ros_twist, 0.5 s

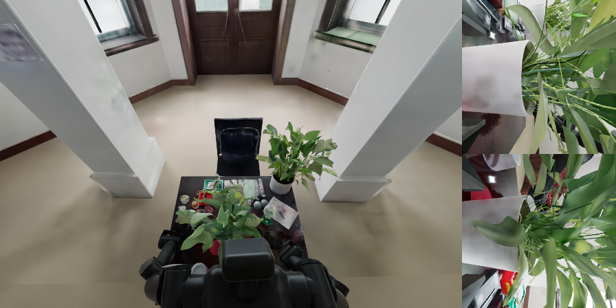R 308 -17 117, 33 94 -8, 94 -33 1, 106. L 346 176 116, 0 -100 -8, -100 0 -1, 106. Camera -48 28 1284, 65 1 -76, -1 -100 -3

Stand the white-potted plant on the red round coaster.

right_twist: {linear: {x: 0.000, y: 0.002, z: 0.001}, angular: {x: 0.00, y: 0.00, z: 0.00}}
right_gripper: {position: 0.107}
left_twist: {linear: {x: 0.000, y: 0.000, z: 0.000}, angular: {x: 0.00, y: 0.00, z: 0.00}}
left_gripper: {position: 0.107}
